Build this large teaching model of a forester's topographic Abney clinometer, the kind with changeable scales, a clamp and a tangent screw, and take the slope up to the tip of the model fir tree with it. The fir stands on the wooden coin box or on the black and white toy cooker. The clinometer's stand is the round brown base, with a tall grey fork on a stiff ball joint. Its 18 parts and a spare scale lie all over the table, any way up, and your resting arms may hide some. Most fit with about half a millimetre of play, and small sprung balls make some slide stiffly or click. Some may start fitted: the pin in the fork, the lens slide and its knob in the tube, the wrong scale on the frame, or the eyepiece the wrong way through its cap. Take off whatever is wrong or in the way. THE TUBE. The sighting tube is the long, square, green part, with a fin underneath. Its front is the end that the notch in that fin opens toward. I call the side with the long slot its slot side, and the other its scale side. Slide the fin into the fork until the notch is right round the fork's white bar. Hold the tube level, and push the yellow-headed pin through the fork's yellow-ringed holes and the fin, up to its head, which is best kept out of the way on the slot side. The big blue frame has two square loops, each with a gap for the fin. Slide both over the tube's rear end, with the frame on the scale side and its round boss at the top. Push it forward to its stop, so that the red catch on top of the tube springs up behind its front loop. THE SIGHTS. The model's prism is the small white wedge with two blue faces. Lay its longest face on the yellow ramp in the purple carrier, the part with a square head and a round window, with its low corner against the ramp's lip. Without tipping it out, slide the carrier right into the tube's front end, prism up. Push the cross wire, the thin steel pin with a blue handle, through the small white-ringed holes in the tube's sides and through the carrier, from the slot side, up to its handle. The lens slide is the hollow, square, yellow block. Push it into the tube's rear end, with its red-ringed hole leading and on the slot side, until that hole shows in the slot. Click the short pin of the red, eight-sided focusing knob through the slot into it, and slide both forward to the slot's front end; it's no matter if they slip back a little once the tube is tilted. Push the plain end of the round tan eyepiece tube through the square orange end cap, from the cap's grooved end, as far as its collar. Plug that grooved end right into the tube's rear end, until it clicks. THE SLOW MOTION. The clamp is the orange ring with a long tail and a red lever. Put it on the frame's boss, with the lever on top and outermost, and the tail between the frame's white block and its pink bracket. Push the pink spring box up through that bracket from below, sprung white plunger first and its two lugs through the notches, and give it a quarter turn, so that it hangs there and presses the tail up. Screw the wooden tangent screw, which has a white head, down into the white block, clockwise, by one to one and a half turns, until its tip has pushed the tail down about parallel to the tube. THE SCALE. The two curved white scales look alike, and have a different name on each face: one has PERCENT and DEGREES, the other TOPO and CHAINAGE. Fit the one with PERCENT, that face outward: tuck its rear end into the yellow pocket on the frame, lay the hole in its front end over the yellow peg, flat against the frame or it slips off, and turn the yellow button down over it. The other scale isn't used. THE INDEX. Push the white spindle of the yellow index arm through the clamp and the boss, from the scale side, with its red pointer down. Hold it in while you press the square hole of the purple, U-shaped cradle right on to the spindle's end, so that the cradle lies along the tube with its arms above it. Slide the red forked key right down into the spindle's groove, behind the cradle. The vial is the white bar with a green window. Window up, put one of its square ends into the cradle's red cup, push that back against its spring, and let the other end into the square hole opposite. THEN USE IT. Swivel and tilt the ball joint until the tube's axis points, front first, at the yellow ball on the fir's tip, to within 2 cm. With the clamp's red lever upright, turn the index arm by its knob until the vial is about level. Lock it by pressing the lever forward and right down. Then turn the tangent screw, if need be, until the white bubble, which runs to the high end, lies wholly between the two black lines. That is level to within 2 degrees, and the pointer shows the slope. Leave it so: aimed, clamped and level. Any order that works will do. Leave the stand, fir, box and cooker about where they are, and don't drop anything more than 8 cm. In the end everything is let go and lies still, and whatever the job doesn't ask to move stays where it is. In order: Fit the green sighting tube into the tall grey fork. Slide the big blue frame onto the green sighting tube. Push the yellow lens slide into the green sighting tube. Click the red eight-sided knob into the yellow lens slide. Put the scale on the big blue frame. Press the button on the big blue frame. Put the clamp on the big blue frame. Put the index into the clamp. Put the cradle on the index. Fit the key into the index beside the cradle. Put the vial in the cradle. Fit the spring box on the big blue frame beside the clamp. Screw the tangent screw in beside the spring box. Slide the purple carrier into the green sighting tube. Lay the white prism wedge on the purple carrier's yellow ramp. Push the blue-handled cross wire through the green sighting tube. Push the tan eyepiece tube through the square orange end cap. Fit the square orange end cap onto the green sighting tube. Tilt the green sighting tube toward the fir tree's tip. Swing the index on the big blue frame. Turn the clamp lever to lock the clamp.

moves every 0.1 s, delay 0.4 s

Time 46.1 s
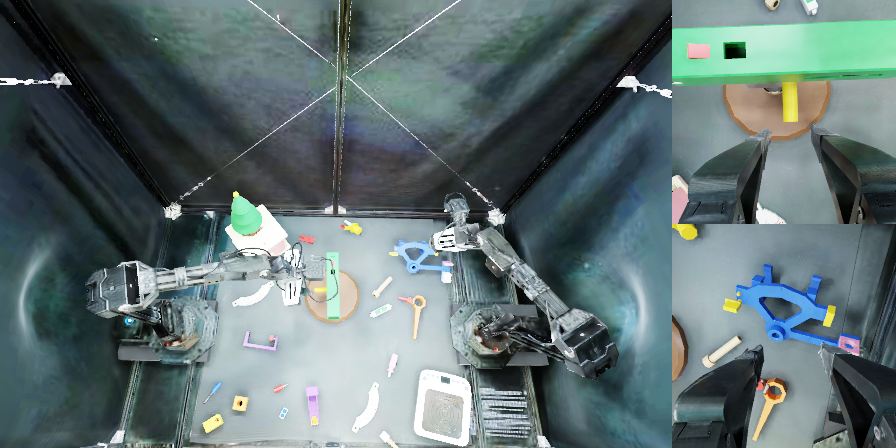C564 R584765366474591533596520521043 L488771333551586503504501400029

R501497503
R501498503
R500498503
R501499503
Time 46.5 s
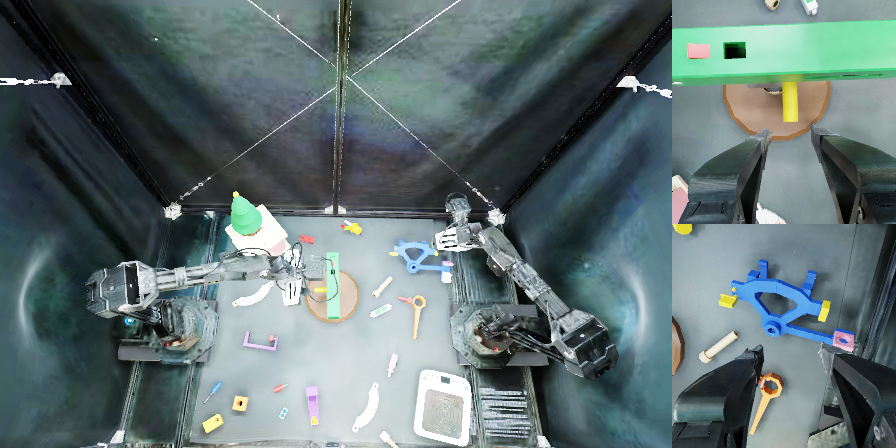C564 R585765366475591532596519521043 L488771333551586503504501400029

hold
hold
hold
hold
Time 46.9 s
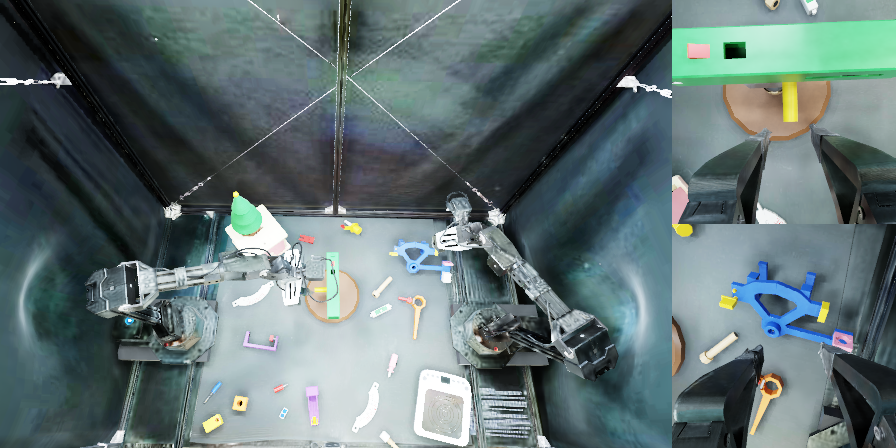C564 R585764366475591532596519521043 L488771333551586503504501400029

hold
hold
hold
hold
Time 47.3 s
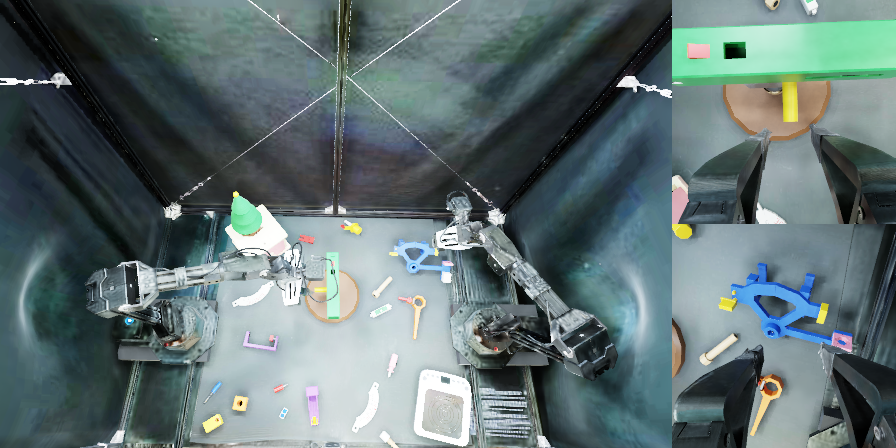C564 R585764367475591532596519520043 L488771333551586503504501400029

R505499510507498497500
R511499520513497494500
R515499525517495491483
R516499524518494490483
R515499522518493490491
R514498520518492490500
R513500516517491489500
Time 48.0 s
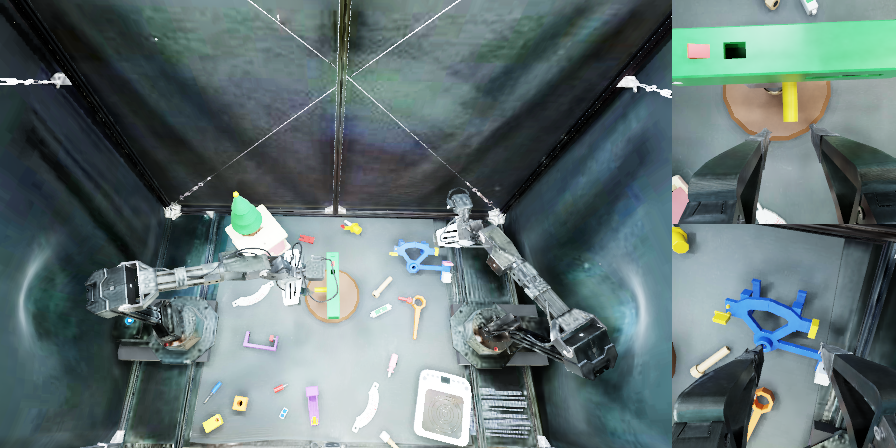C564 R588763373479588543596511525035 L488771333551586503504501400029

R511502514516490488500
R510507509514489487500
R509509506513488487500
R506510503513487488500
